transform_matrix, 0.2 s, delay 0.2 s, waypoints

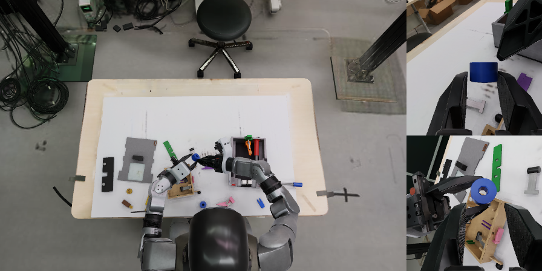R 296 32 119, 27 83 -48, 39 -55 -74, 34. L 302 62 109, 67 -68 -30, -74 -63 -25, 25. Camera 65 38 1115, 31 -1 -95, -1 -100 1
right matrix: 0.882 0.387 0.268 0.296 -0.011 -0.552 0.834 0.032 0.471 -0.739 -0.482 0.119; gripper: 0.034
left matrix: 0.021 -0.739 0.674 0.302 -0.387 -0.627 -0.676 0.062 0.922 -0.247 -0.299 0.109; gripper: 0.025

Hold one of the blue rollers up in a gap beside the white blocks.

right matrix: 0.880 0.386 0.277 0.296 -0.020 -0.553 0.833 0.030 0.475 -0.738 -0.479 0.121
left matrix: 0.020 -0.740 0.672 0.301 -0.387 -0.626 -0.677 0.061 0.922 -0.246 -0.299 0.109; gripper: 0.000
